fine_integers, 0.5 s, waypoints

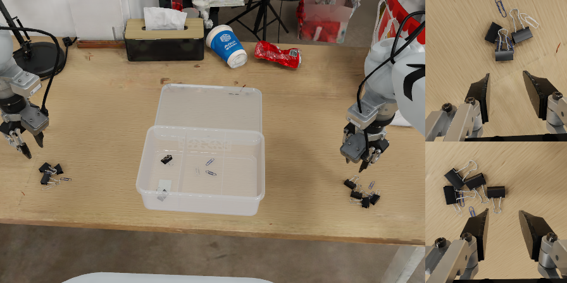R 648 -325 69, 7 -5 -100, 68 73 2, 34. L 660 409 65, 0 0 -100, -90 44 0, 34. Camera 8 -15 865, 66 1 -75, 4 -100 1
64815,-32543,6888,11204,28424,-221,3396,66017,40856,6491,-16597,26673,-37,3412

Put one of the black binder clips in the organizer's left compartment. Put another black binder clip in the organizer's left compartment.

64844,-33415,6497,10653,28709,-488,3527,65993,40945,6467,-16605,26659,-62,3415
